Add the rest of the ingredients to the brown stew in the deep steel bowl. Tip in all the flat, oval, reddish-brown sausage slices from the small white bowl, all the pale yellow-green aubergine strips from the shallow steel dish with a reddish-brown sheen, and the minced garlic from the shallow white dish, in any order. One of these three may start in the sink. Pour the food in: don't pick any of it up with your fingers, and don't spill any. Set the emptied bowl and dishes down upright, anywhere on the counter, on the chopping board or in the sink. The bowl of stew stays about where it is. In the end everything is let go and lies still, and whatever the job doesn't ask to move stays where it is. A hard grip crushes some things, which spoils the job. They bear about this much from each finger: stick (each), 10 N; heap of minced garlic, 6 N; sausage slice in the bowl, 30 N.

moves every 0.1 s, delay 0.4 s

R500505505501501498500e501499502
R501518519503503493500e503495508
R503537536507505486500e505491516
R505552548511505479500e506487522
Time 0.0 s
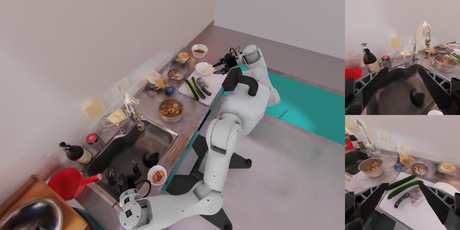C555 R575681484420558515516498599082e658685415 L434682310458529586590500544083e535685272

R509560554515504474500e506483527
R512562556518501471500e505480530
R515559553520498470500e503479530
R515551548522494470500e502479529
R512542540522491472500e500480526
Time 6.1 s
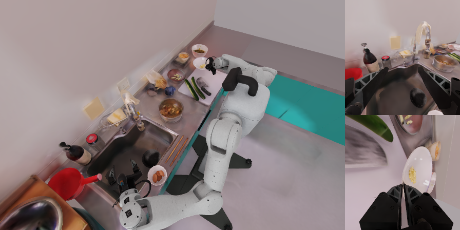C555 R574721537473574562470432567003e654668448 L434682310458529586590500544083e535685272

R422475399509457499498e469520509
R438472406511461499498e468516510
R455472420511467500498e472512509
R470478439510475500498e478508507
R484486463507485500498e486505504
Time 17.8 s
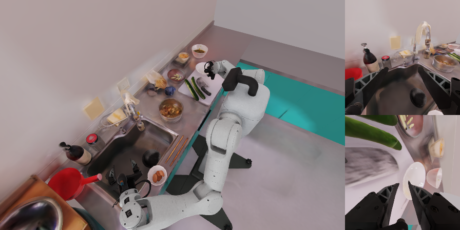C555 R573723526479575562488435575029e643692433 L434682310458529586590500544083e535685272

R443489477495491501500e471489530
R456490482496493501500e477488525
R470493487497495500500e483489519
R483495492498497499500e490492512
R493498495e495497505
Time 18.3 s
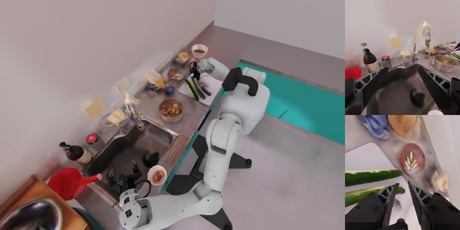C555 R535720515463580547480444580029e628690448 L434682310458529586590500544083e535685272

R498500498
hold
hold
hold
hold
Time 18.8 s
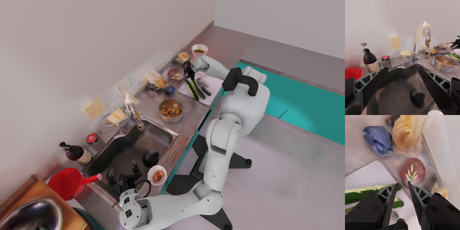C555 R524717510460582542475447581029e621686456 L434682310458529586590500544083e535685272

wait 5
R498506502
R495510504
R494513505
R494512506
R495512506
R497507505
R497507505
R495510506
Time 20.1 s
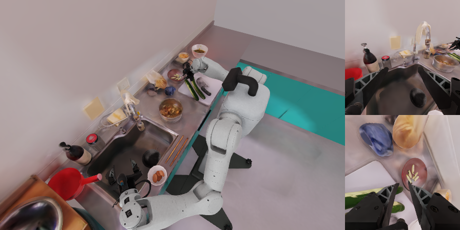C555 R522722512460582541474447581029e619688455 L434682310458529586590500544083e535685272

R495513506e490508493
R495512506e490508493
R496511508
R498505508
R498507507
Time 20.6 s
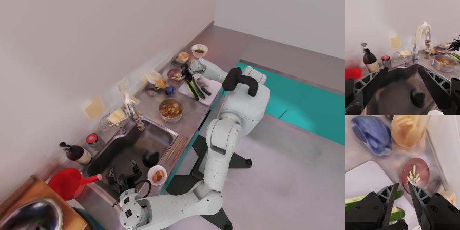C555 R519727514460582540474447581029e616690454 L434682310458529586590500544083e535685272

R496509508
R496512508
R496511508
R496512508
R498507506
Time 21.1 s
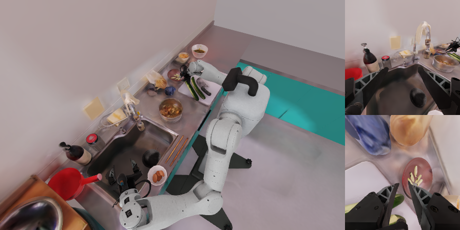C555 R517732516459582540475448581029e612692452 L434682310458529586590500544083e535685272

R498507507
R496509509
R496512508
R498507506
R499506506501501499490
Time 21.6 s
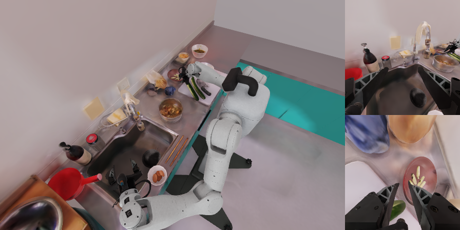C555 R515737519460582540475448582029e609693451 L434682310458529586590500544083e535685272

R498506507502500500490
R499504504502500500475
R501501502501501499479
R501500502501501499493
R502502501500500499495
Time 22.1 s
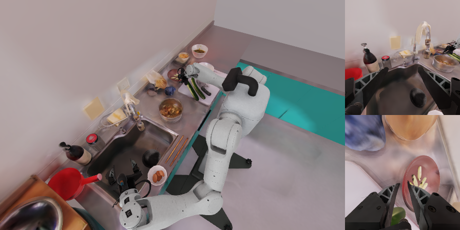C555 R512742521460582540475448581023e605693451 L434682310458529586590500544083e535685272

R502502501500500499495
R503502500500500499495
R503498500
R502493500
R501480501
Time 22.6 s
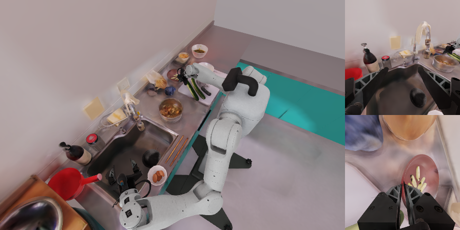C555 R512742522459582541475447581006e605693451 L434682310458529586590500544083e535685272

R500469501
R499460498502497500500
R498456496503495501500
R499459487504491501500
R501464477504488500497
R502469468504485499497
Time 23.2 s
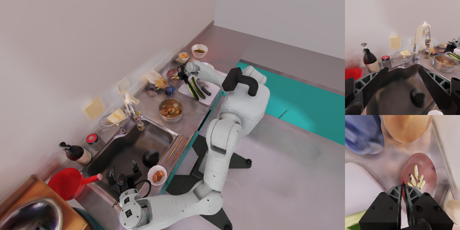C555 R513735520461583539474449582004e606691453 L434682310458529586590500544083e535685272

R502471465504482499497
R502472464503482499497
R502471465504482500497e523479513
R501478474503486500497e519479513
R501487485503491499497
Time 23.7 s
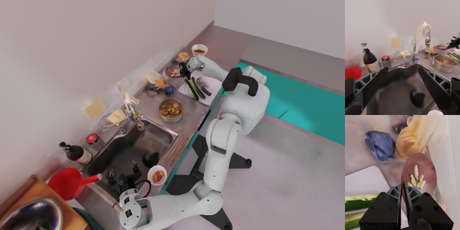C555 R514718509455582535456446572004e614687457 L434682310458529586590500544083e535685272

R499491486502493500497
R499490486502493501497
R500490486501492500497e510483509
R499491491501495500497e509481511
R498492493502494500497
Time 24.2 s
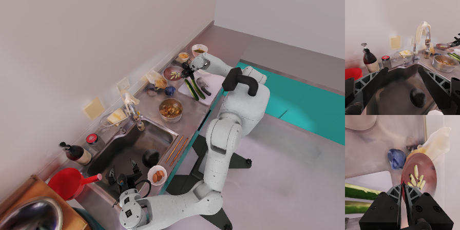C555 R515710496450582527439444557004e622680461 L434682310458529586590500544083e535685272

R497493486502490500497
R497493485502490500497
R498495487501492500497
R497497487502490500497e506486506
R496497486502488500497e506484507
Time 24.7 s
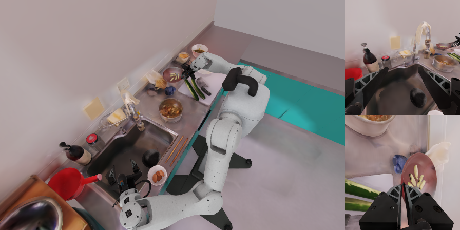C555 R515707490448583522432444548004e625674464 L434682310458529586590500544083e535685272

R496497486503488500497
R495497485502488500497
R495497484502487500497
R496497486502487500497
R496498486502488499497e499491505
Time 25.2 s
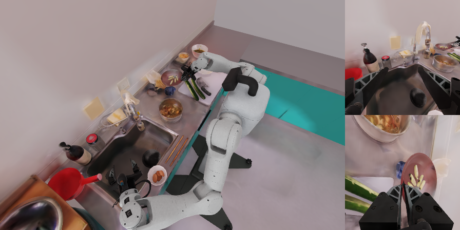C555 R514707483446583515423445533004e626670466 L434682310458529586590500544083e535685272

R496497487502490499497e498491505
R496496489502491500497
R497497490501492501497
R497497490501492500497
R496497490501492500497
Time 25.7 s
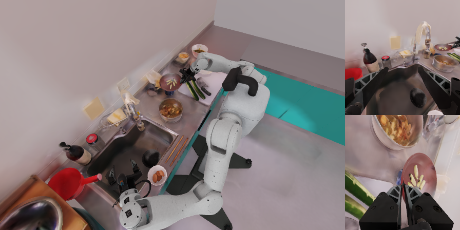C555 R513708475446584506417446513004e626669467 L434682310458529586590500544083e535685272

R496497491501493501497
R497497492500494501497e499493504
R497497493500495500497e498492504
R497497495501495500497
R497497495501496501497
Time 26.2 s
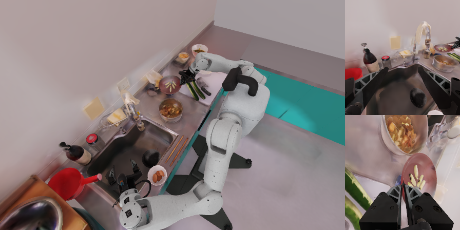C555 R512708471447585501415447499004e624668468 L434682310458529586590500544083e535685272

R497497495500497501497
R497496495500496501497
R497496495501496501497
R498497495500497500497
R498497495500497500497e499493503
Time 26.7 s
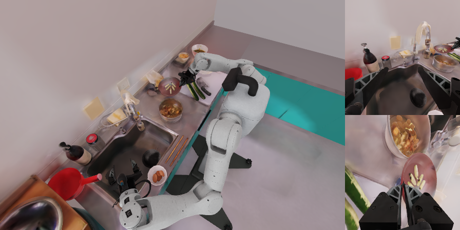C555 R511708468448585497415448492004e624666469 L434682310458529586590500544083e535685272

R497496496500497501497e500492504
R498496497501497501497
R497497496
R497497496500497501497
R497496496500497501497
